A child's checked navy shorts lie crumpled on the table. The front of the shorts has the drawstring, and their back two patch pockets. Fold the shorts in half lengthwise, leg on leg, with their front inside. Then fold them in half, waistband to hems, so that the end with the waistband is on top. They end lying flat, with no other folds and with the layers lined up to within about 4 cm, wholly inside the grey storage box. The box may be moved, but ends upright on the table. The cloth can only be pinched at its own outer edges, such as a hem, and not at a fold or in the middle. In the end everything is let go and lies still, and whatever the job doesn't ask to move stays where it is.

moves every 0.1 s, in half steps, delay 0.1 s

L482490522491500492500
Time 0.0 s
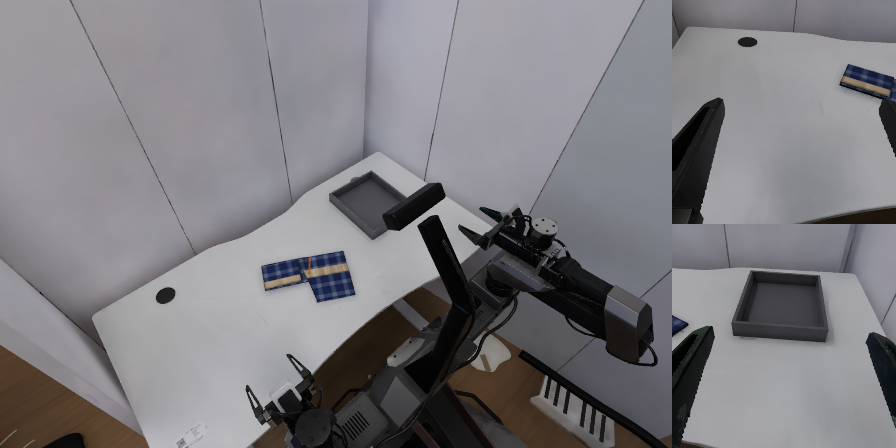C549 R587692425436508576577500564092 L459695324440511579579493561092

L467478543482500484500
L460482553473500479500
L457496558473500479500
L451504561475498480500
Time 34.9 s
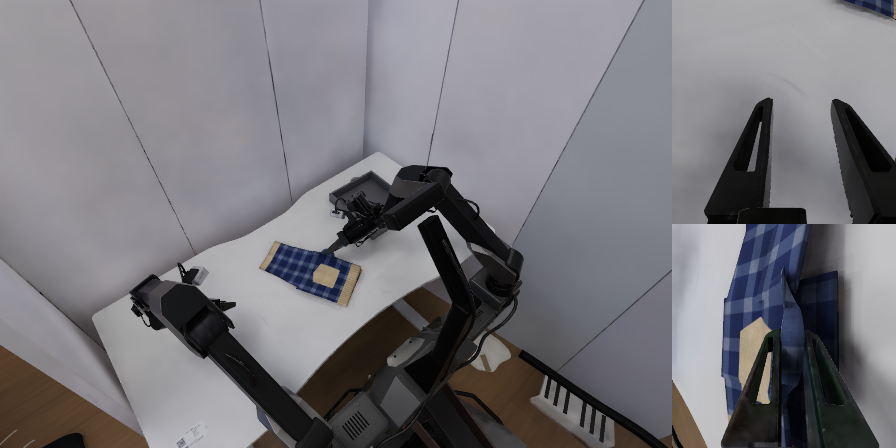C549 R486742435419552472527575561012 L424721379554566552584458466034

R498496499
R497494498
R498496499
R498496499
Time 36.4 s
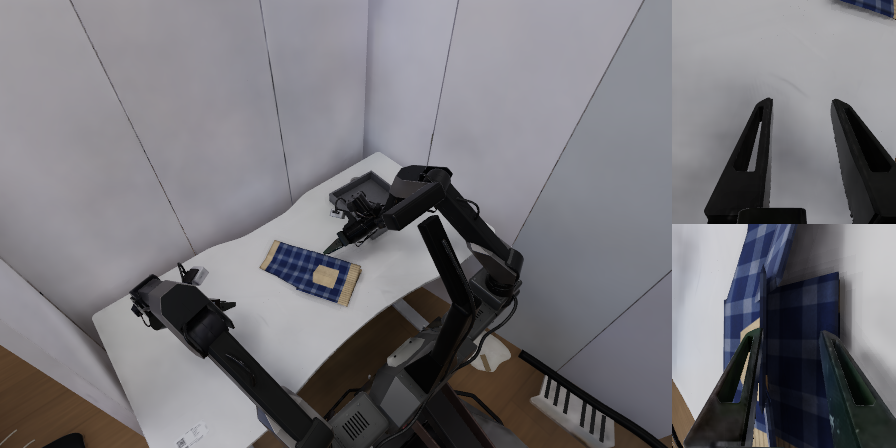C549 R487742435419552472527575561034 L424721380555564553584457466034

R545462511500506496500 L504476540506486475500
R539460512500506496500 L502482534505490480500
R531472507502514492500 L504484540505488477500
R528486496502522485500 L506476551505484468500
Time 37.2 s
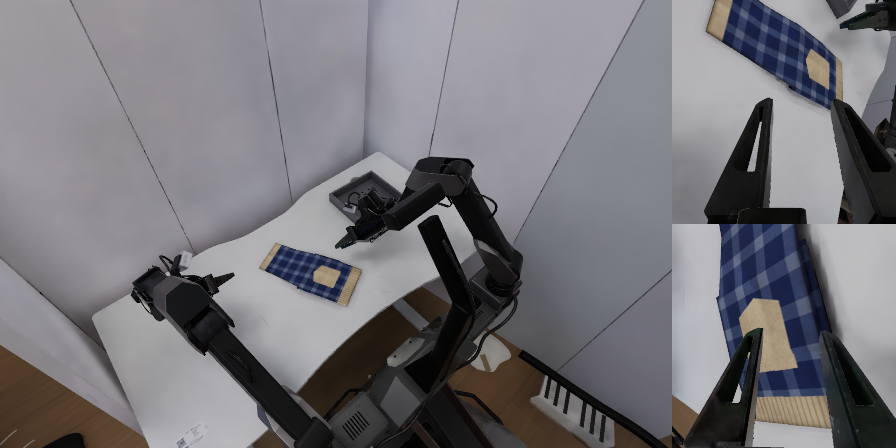C549 R498736434428569496559564548034 L423711399559534573565426482034

R513498471500528477500 L511462558511484471500
R512498472502528478500 L512458557512484472500
R508496475502530478500 L514454558513482471500
R506494475502530478500 L515448563514480466500
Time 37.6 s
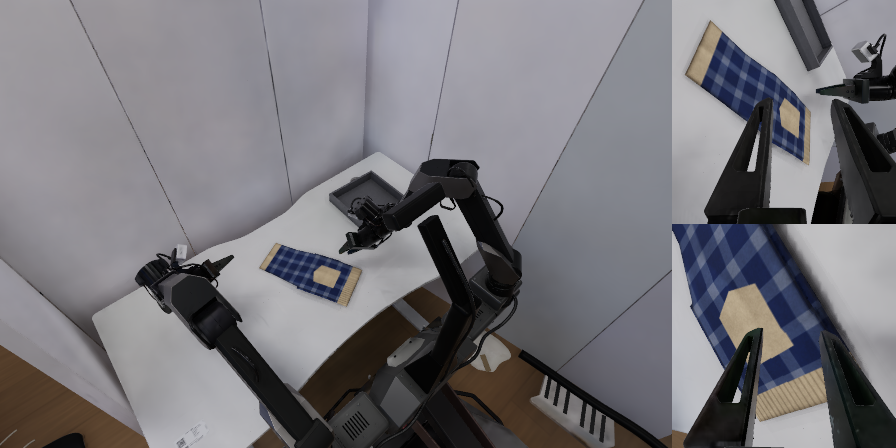C549 R502737430443581512580552532034 L422706409555522581553416486034

R504492474502528478500 L518444570515476460500
R507494474502528478500 L521438576517474454500
R506494475502528478500 L524432583518470448500
R506498475501526479500 L526430584522470445500
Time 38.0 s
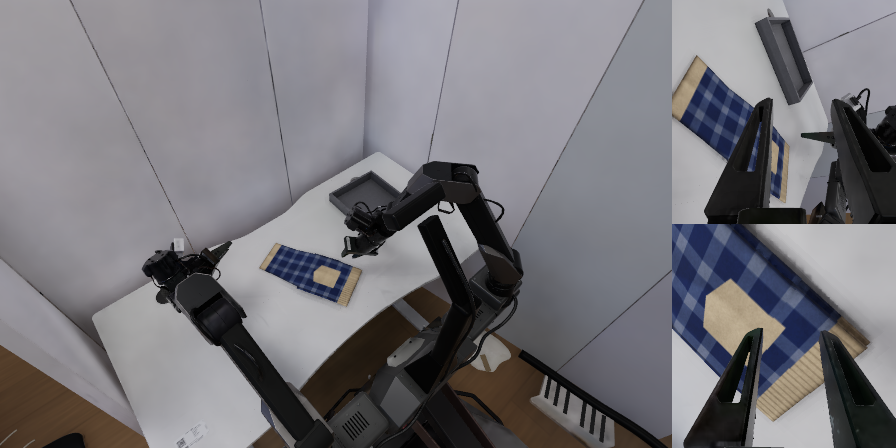C549 R504736426458588522591539515034 L421701416548513587543411489034

R501500484501516487500 L529444567519478453500
R503500483502516485500 L530464542515488467500
R509500482503526480500 L525488520509498485500
R507500474502528478500 L513504506
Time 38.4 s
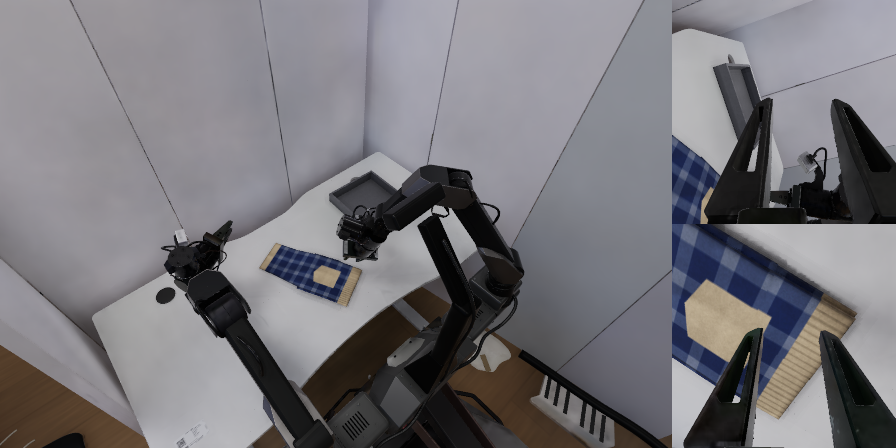C549 R507737422477593529597525497034 L424694425540496592526405485034

R506500475500528477500 L503506502
R499498486501516487500
R498500487503514488500
R506500487502518485500
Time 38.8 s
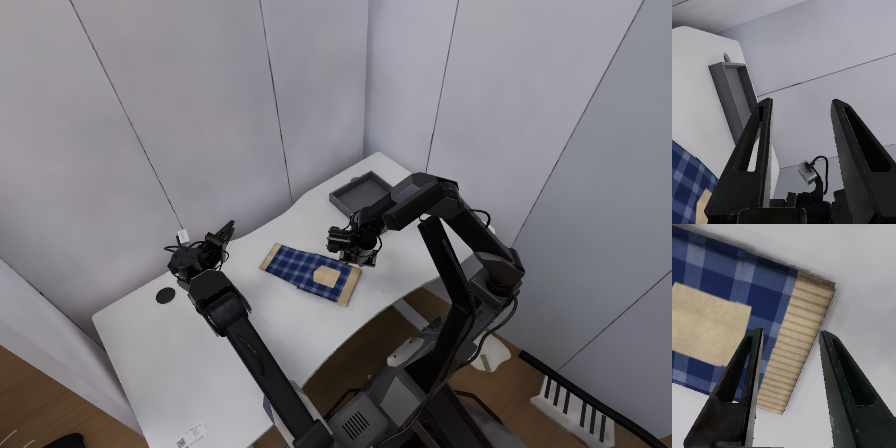C549 R508737420491594532597515483034 L424694425540496592526405485034

R503500483499518486500
R504500486501518487500
R503500488501518487500
R502500485502516485500
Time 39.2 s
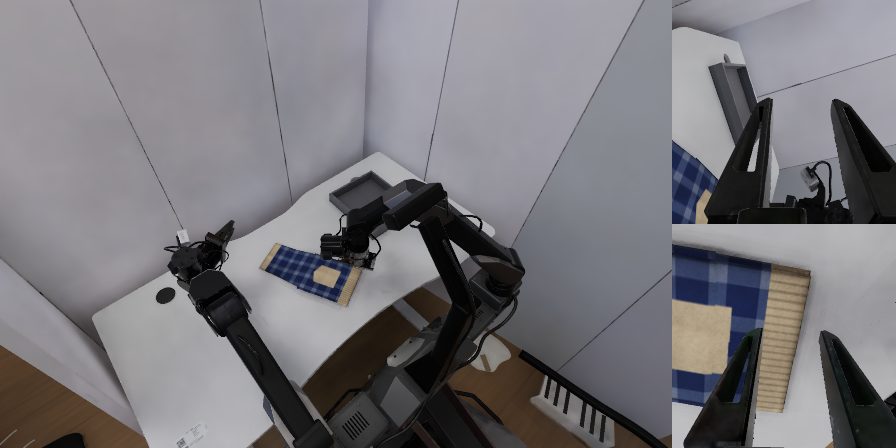C549 R510737417505595532595505470034 L424694425540496592525404485034

R500502488502512489500
R495500492
R497498498
hold
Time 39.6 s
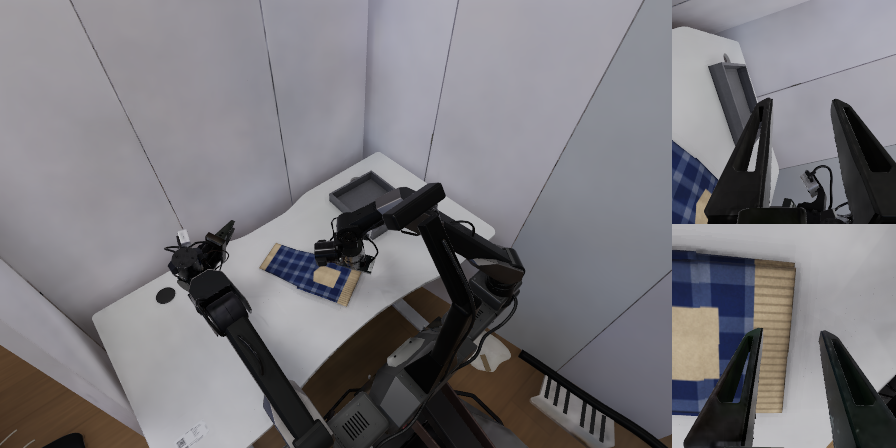C549 R511737416512594532594500465034 L424694425540496592525404485034

hold
hold
R496522500500504500500
R494542501500506500500
R496550502498508499500
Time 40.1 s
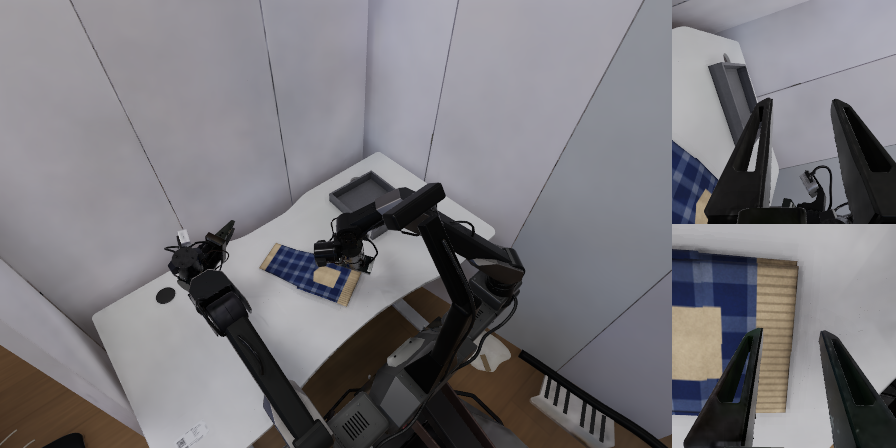C549 R509741415511594532593502463034 L425694425540496592525404485034

R501544503
R502534504
R503530502
R505524503
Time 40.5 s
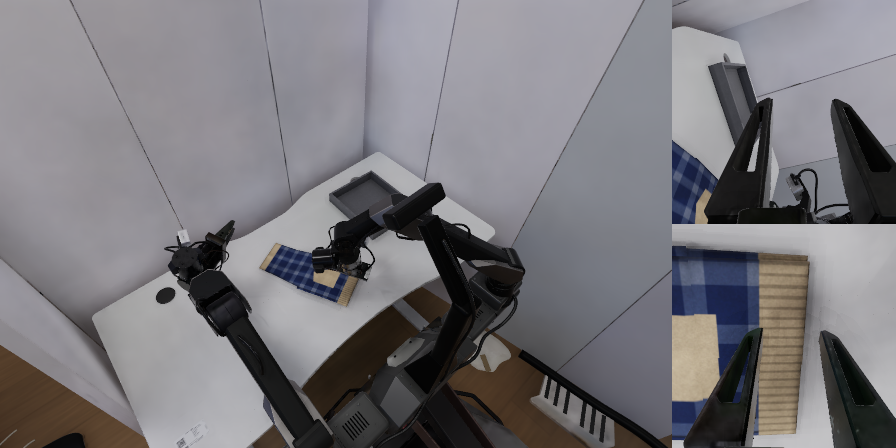C549 R509747415512594532592502461034 L425694425540496592525404485034

R504520505
R504518505
R503518502
R505518503
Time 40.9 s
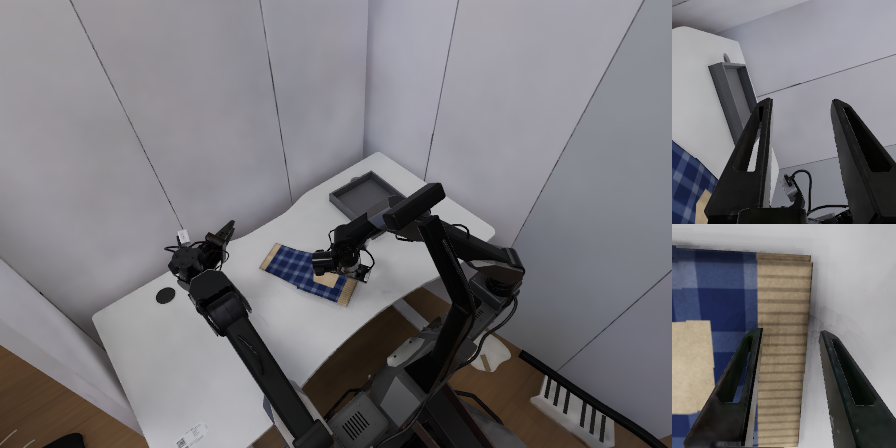C549 R509749415512594532592502461034 L425694425540496592525404485034

R505518503
R505514503
R505510503
R505506503501502498467
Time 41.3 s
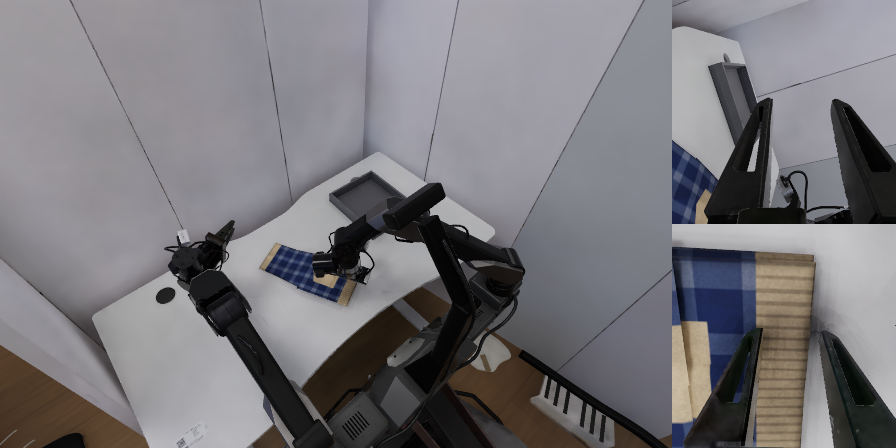C549 R509751416512594532592502461028 L425694425540496592525404485034

R505506503501502498466
R503508502499500497479
R503508502499500497489
R503506502499500497489
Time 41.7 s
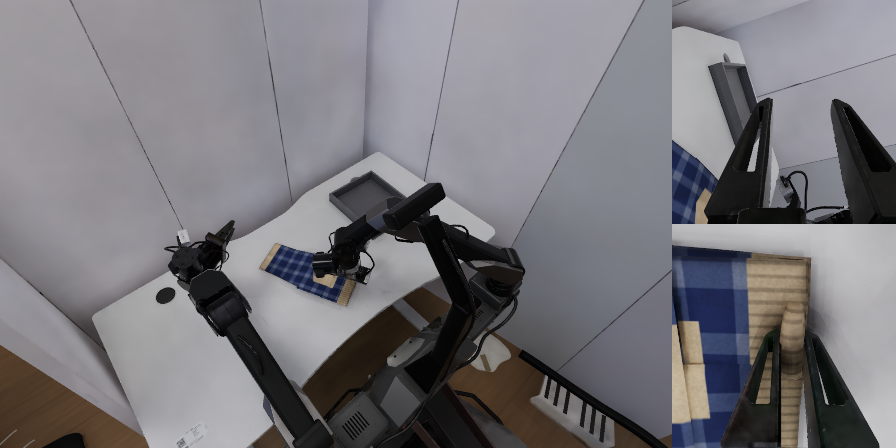C549 R509751416512594532592502461012 L425694425540496592525404485034

R503506502499500497489
R503506499
R503504499
R503504499
R503504499
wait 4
R495456504506498501490
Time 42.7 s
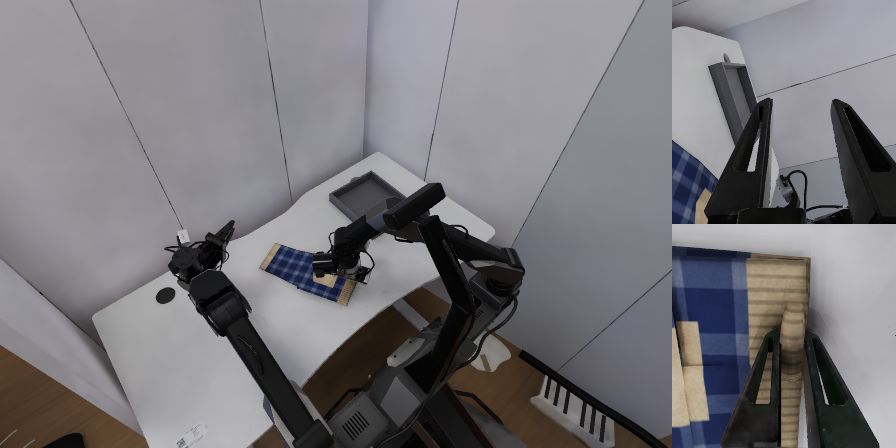C549 R509751416512594532592501460012 L425694425540496592525404485034

R489410510512494503490
R486376515516482505490
R483358513513472510490
R496364514510466506490
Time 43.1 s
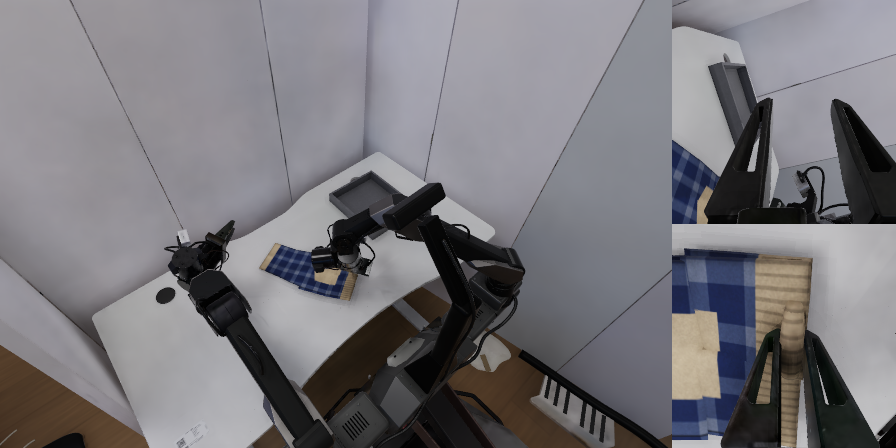C549 R510734419511591541597500474012 L425694425540496592525404485034

R507370516509464505490
R509382515508462502490
R511390516507460500490
R512404515507460497490
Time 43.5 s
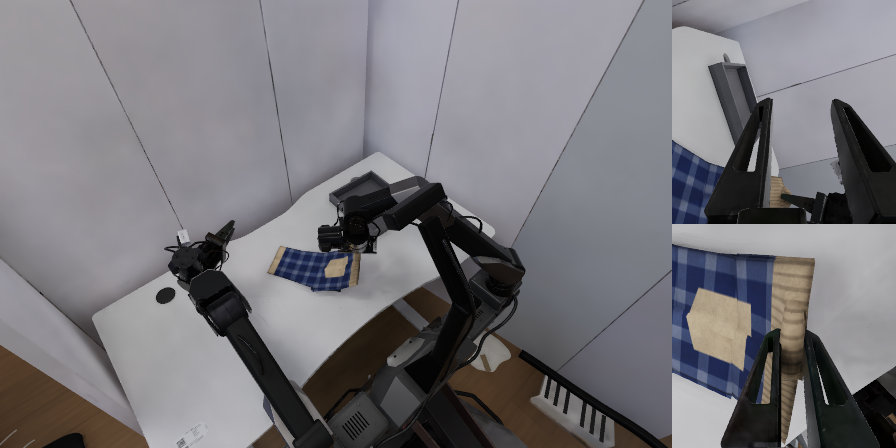C549 R511717422504589545600497498012 L425694425540496592525404485034

R511412516508462495490
R508418517506464494490
R506424518507464493490
R502432520510464492490
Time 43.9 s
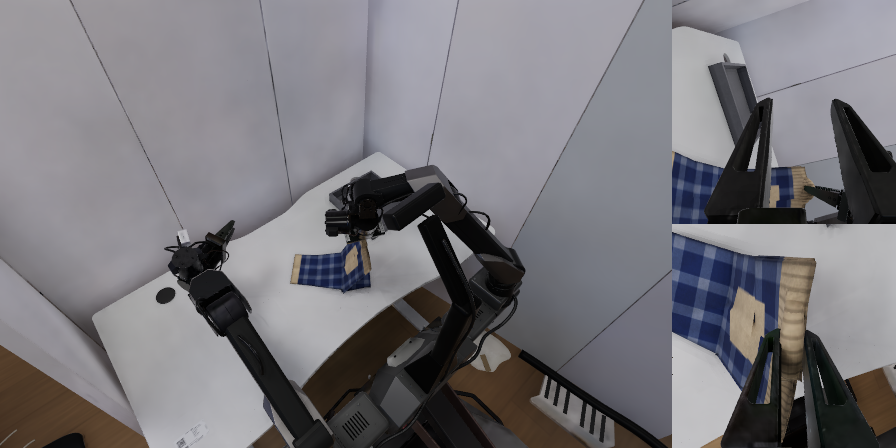C549 R513706424499588548595486526012 L425694425540496592525404485034

R502436520510466492490
R501442522510468492490
R500444523512466491490
R499448525515466491490
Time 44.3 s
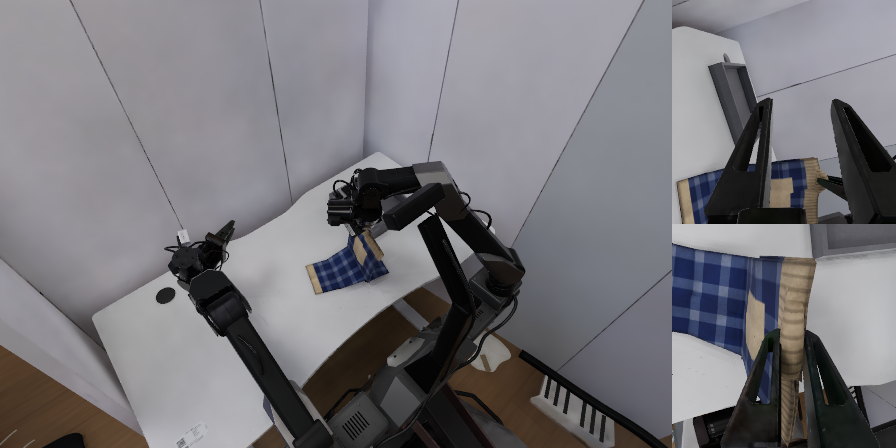C549 R513699429496584554581471551012 L425694425540496592525404485034

R499448525515468491490
R496450526515470491490
R493452526517470492490
R491452530521470492490
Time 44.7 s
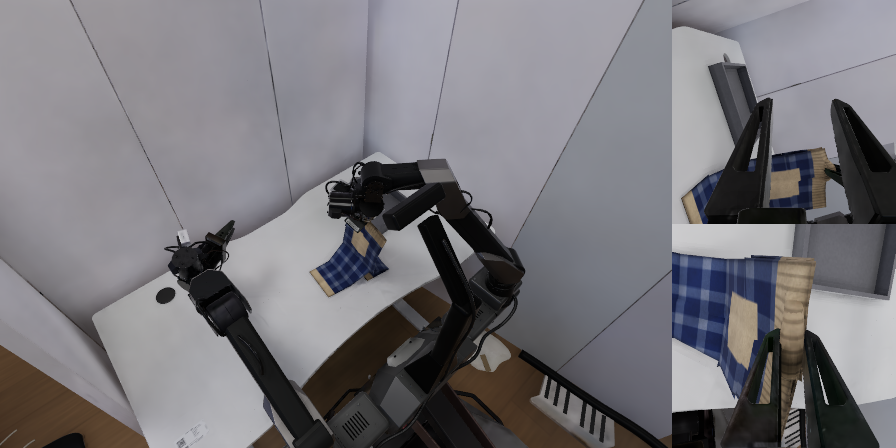C549 R511694433492579561562456565012 L425694425540496592525404485034

R488452530521470492490
R489450533523470493490
R488448535525472494490
R488442539526474495490
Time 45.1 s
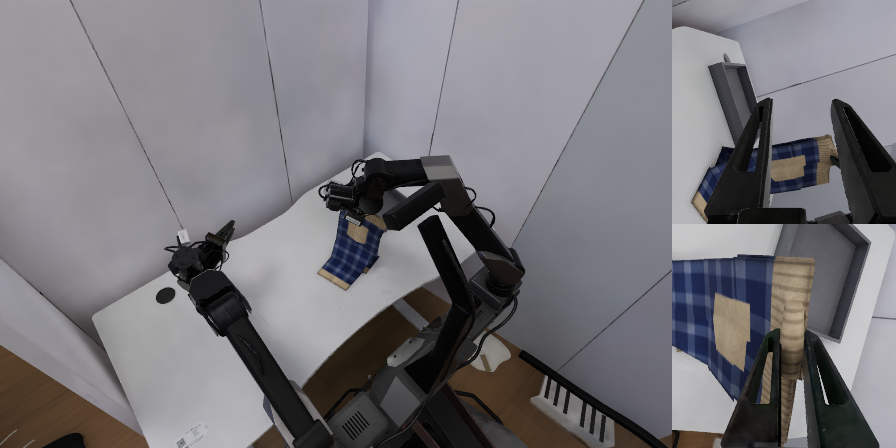C549 R507688439484570570540440569012 L425694425540496592525404485034

R483438543526472495490
R480428551527474498490
R482418557529476502490
R482408564530476504490
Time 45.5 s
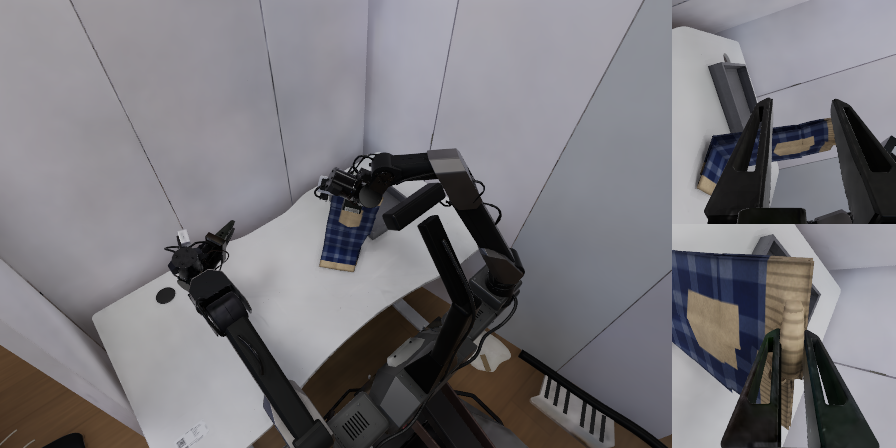C549 R501679449473557577520425563012 L425694425540496592525404485034

R486402569532476505490
R492396577530478509490
R498396583531478510490
R511398593530478512490
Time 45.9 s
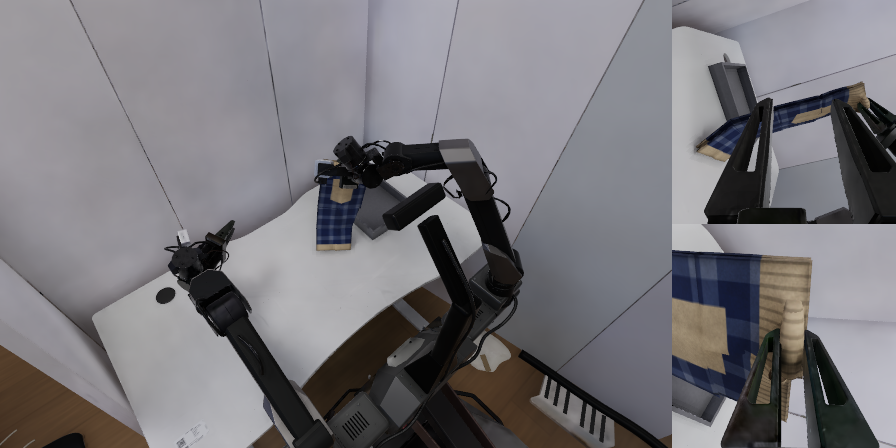C549 R496664464456541580508413549012 L425694425540496592525404485034

R521402595530478512490
R533418588528482512490
R536432576523486512490
R538448568520486510490
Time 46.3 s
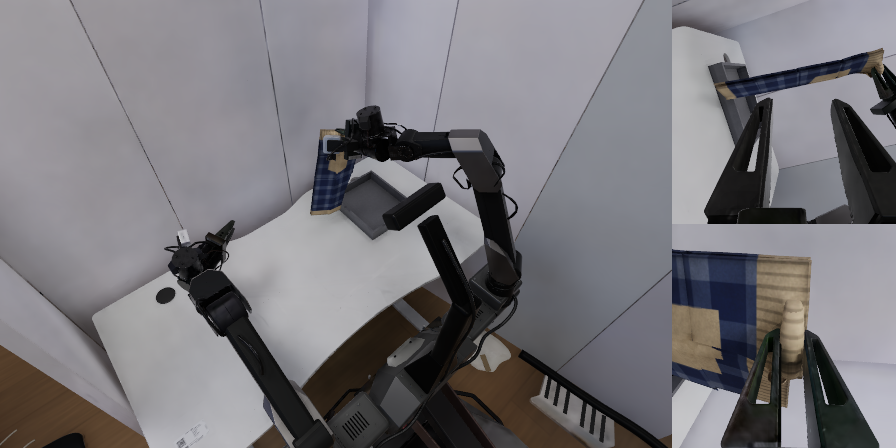C549 R498655479443528578505407537012 L425694425540496592525404485034

R539452566520484510490
R545458568518486509490
R548462567517486510490
R548466567517486510490
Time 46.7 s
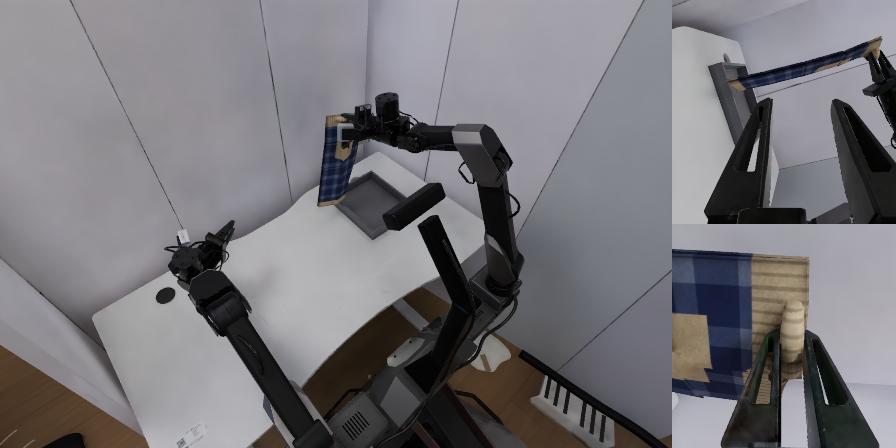C549 R503652493430517570504404527012 L425694425540496592525404485034

R548470567515488509490
R546476566515488509490
R546482566514486508490
R543482559514488508490
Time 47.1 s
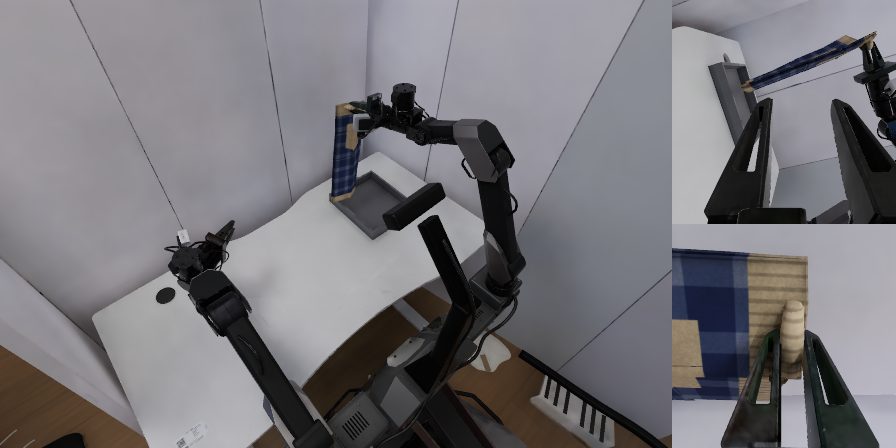C549 R510653506422509561505402521012 L425694425540496592525404485034

R533478539510494506490
R524472529510496506490
R521466523510494506490
R523466524510494506490
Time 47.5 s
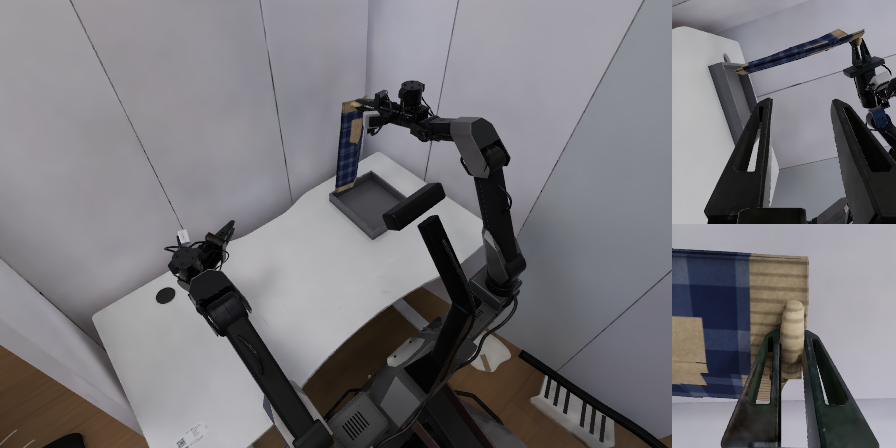C549 R513654513419507558505402519012 L425694425540496592525404485034

R521470520510496506490
R517472515509498505490
R513470510509498505490
R512466507509498505490
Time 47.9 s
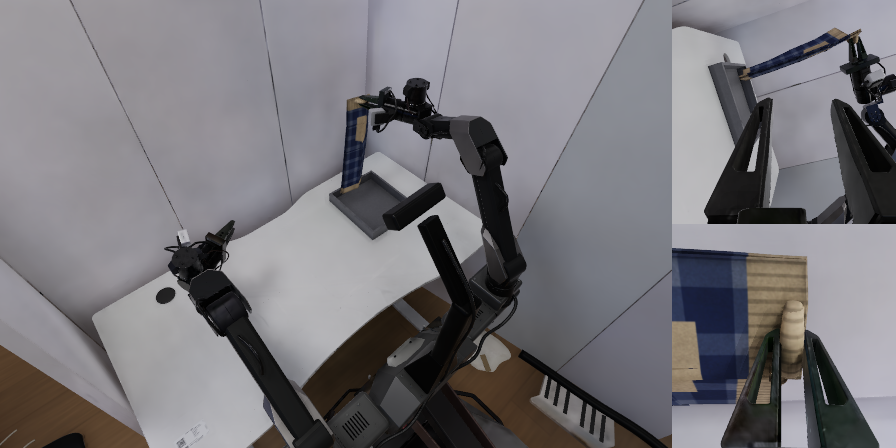C549 R516655517416505555506402517012 L425694425540496592525404485034

R513466506509498505490
R513466506509498505490
R511466505507498504490
R507466500507500504490
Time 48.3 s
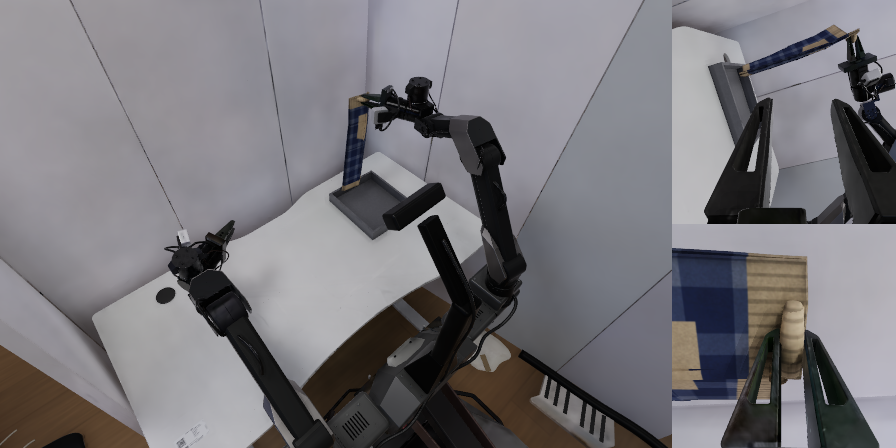C549 R517656520415503553506401516012 L425694425540496592525404485034

R506466494507500504490
R504466490507500504490
R504466490505500503490
R504468490
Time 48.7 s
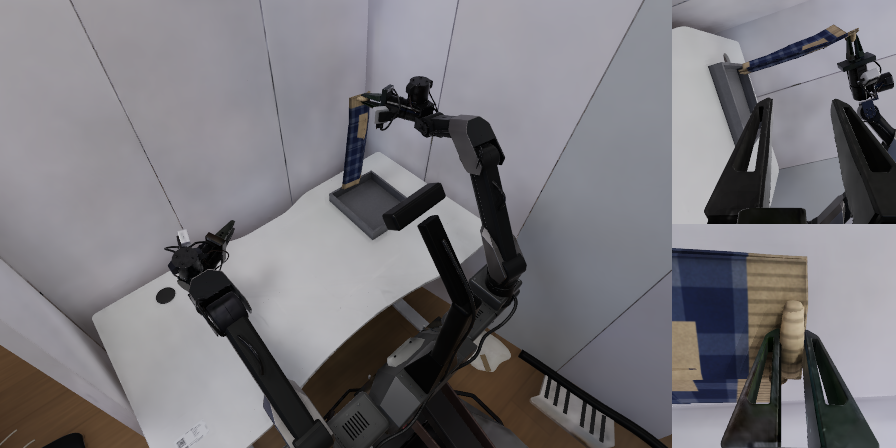C549 R517656520415503553506401516012 L425694425540496592525404485034

R504466490505502503490
R502470492505500503490
R501478494
R499492497
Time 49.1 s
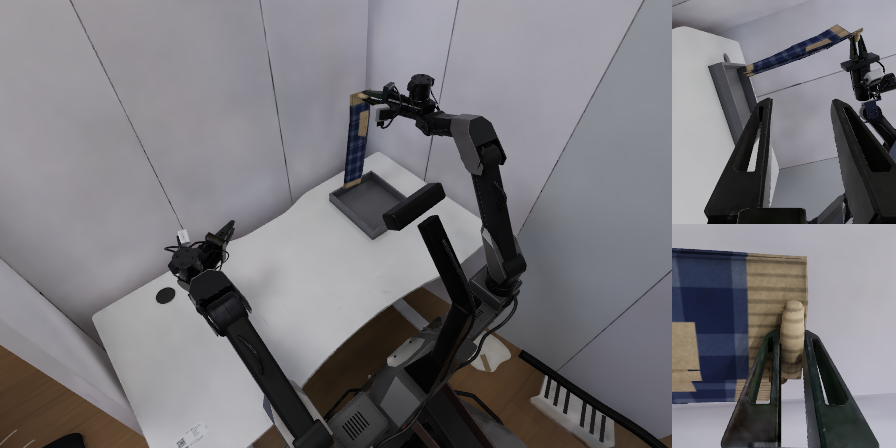C549 R518652519415501553507401514012 L425694425540496592525404485034

hold
hold
hold
hold
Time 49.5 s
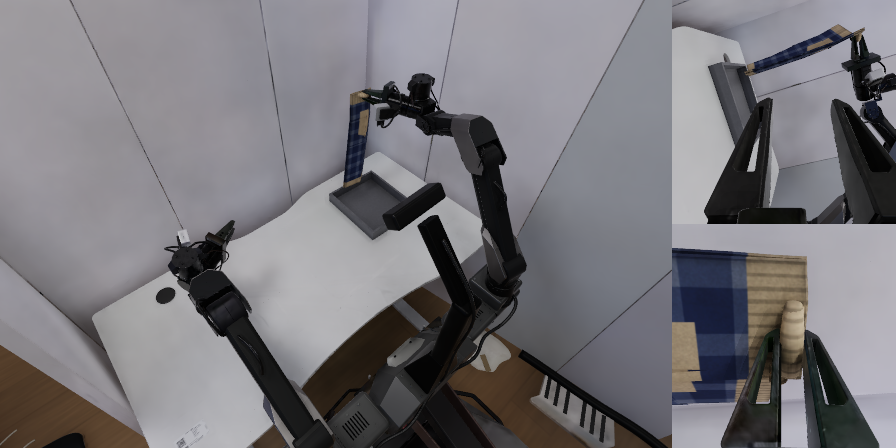C549 R518652519415501553507401514012 L425694425540496592525404485034

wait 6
R502502497497500498490
R504504493491500495490
R505504491491498492490
R506502490491498492490
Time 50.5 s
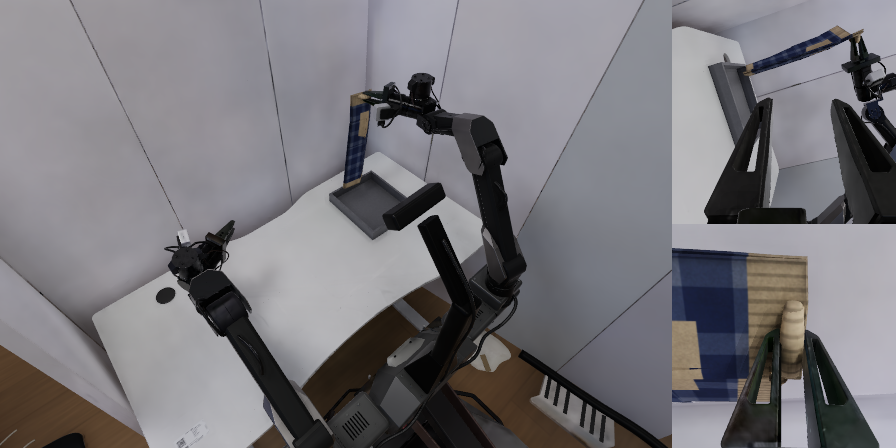C549 R518653518415506552504402519012 L425694425540496592525404485034

R505508489493498493490
R503514488494498491490
R499536476496500491490
R494554464499500490490
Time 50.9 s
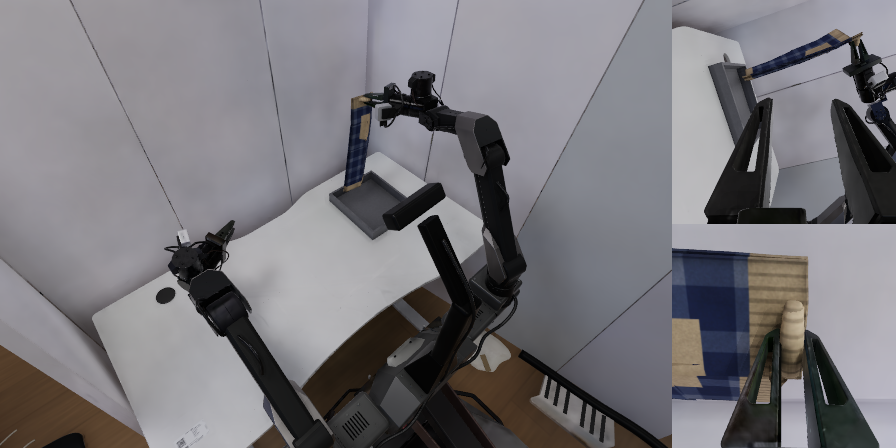C549 R519655516415512552500402522012 L425694425540496592525404485034

R501562449498498492490
R509560442498498492490
R518552440496500491490
R517548438495498490490
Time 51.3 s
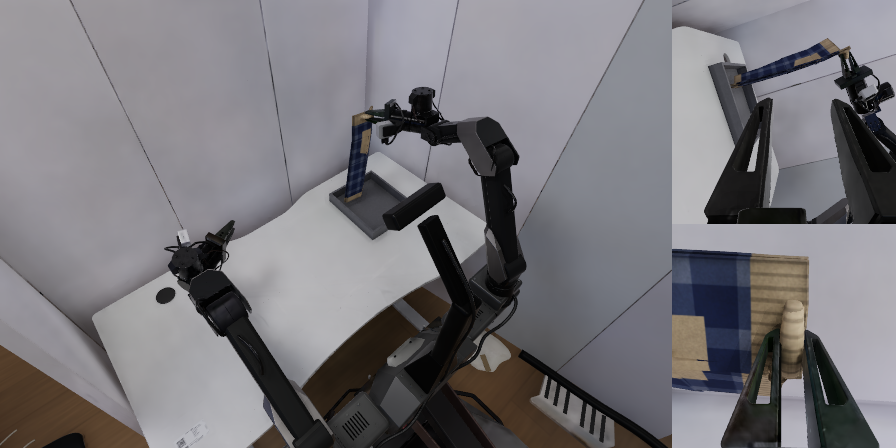C549 R521667504416518551493403523012 L425694425540496592525404485034

R519550439496498488490
R521552443494500487490
R521556443491500488490
R520558444491498488490
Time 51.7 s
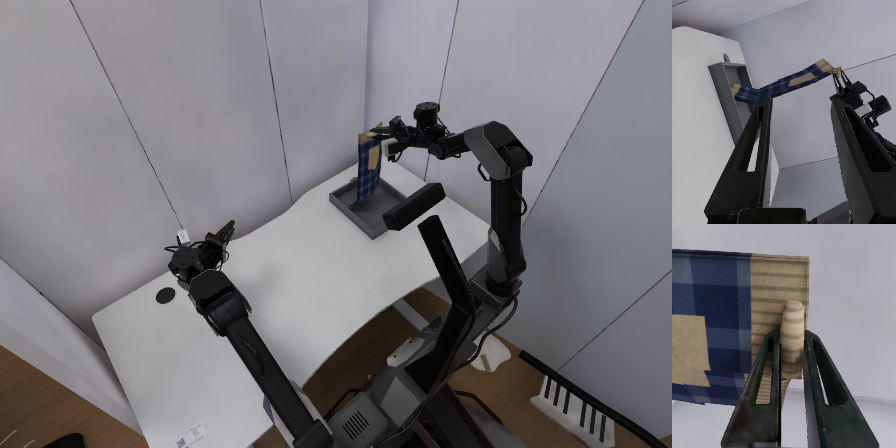C549 R525676494417526550486405527012 L425694425540496592525404485034

R521560447493498489490
R520560451493498489490
R522564453490498487490
R522564453487500487490
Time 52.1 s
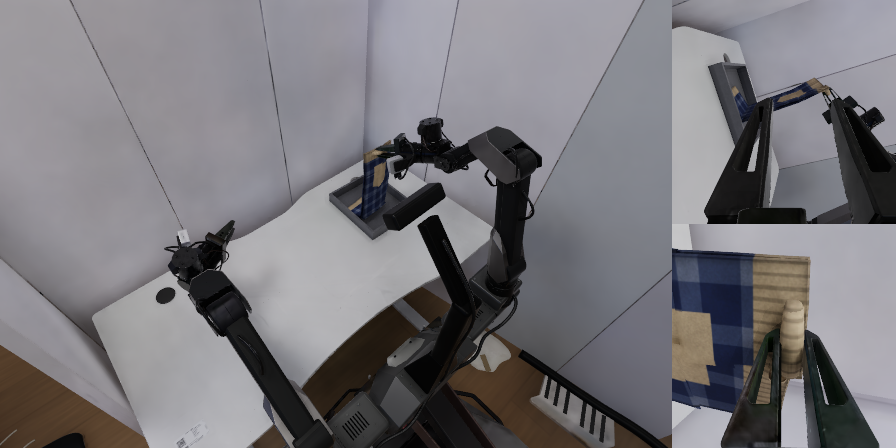C549 R529686486419534548480407531012 L425694425540496592525404485034

R522562453488500488490
R523564455487498487490
R523568458485498486490
R522564464487500487490
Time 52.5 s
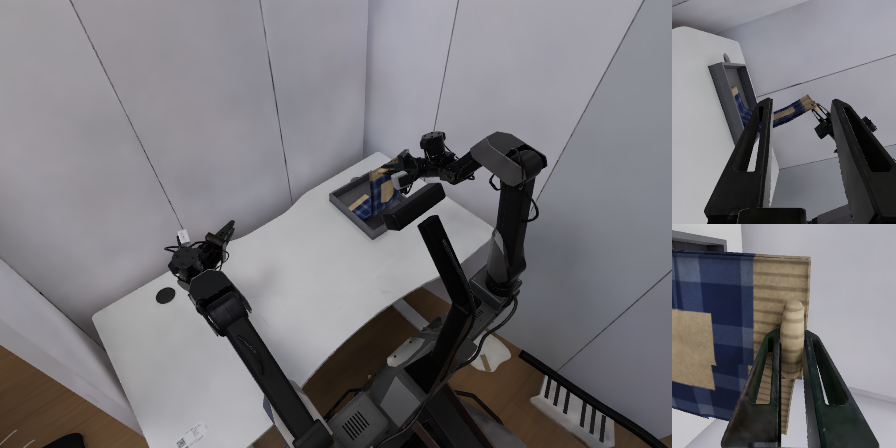C549 R533697478422544544473412539012 L425694425540496592525404485034

R516544474492500490490
R510536480494500494490
R508534484496500495490
R510538483494498494490
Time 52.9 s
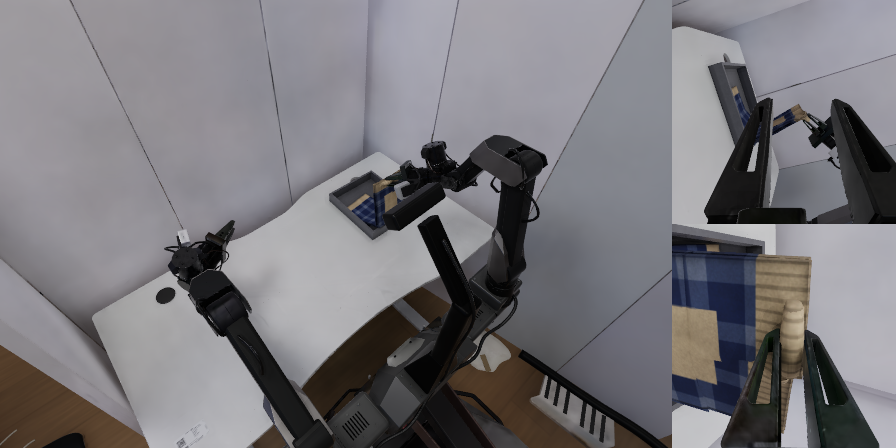C549 R536704474424549543469415542012 L425694425540496592525404485034

R508536486494498494490
R507532488494500494490
R506528490493500496490
R505522491
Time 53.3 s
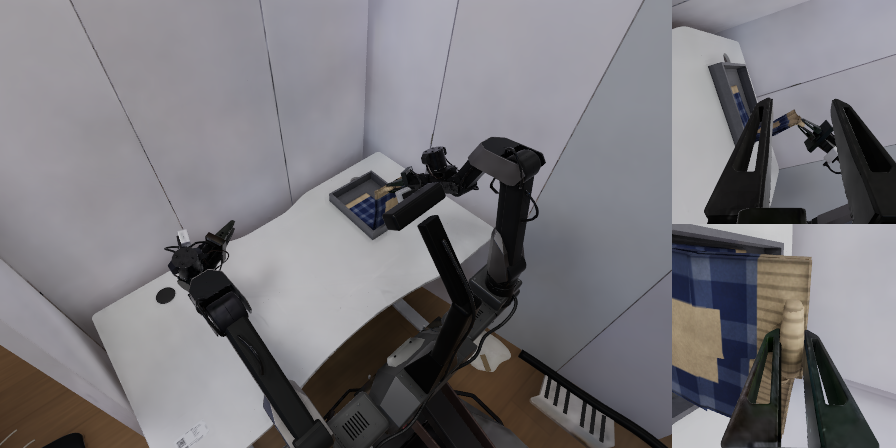C549 R537708472425551542467416544012 L425694425540496592525404485034

R506522494
R507524493496500495490
R505524491496500495490
R504516493
